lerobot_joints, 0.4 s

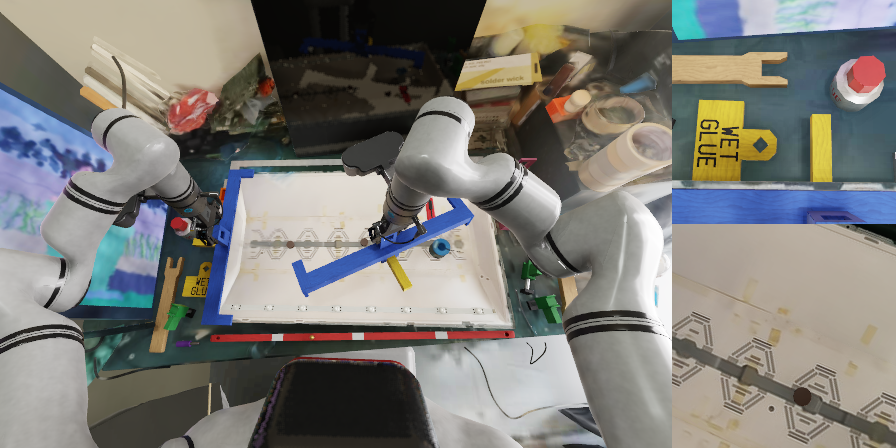R joints 73 96 -105 -82 -113 -112 219, 331 -74 186, 3 4 -100, 42 -91 -3, 38. L joints -50 -76 105 80 118 110 -307, 357 320 158, 0 15 -99, 100 0 0, 55. Camera 146 -4 750, 35 6 -94, 2 -100 -6
{"right_j1.pos": 73.3, "right_j2.pos": 96.2, "right_j3.pos": -105.0, "right_j4.pos": -82.3, "right_j5.pos": -113.0, "right_j6.pos": -112.3, "right_j7.pos": 218.5, "right_grip.pos": 58, "left_j1.pos": -49.7, "left_j2.pos": -76.2, "left_j3.pos": 104.9, "left_j4.pos": 79.7, "left_j5.pos": 118.1, "left_j6.pos": 110.0, "left_j7.pos": -306.9, "left_grip.pos": 84}

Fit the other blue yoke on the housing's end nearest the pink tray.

{"right_j1.pos": 56.2, "right_j2.pos": 79.3, "right_j3.pos": -103.3, "right_j4.pos": -90.9, "right_j5.pos": -104.5, "right_j6.pos": -107.5, "right_j7.pos": 184.7, "right_grip.pos": 0, "left_j1.pos": -49.7, "left_j2.pos": -76.2, "left_j3.pos": 104.9, "left_j4.pos": 79.7, "left_j5.pos": 118.1, "left_j6.pos": 110.0, "left_j7.pos": -306.9, "left_grip.pos": 85}
